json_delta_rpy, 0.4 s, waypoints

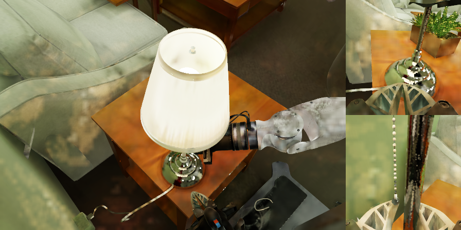R 501 336 193, 68 66 -31, 70 -72 0, 22. L 367 386 114, 89 -25 -38, -21 -97 13, 0. Camera 239 580 849, 43 -37 -82, -65 -76 0

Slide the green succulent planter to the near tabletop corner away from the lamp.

{"right": {"position": {"x": -0.4, "y": -8.3, "z": -15.0}, "rotation": {"roll": -1.5, "pitch": 1.5, "yaw": -0.6}, "grip": 0.42}}
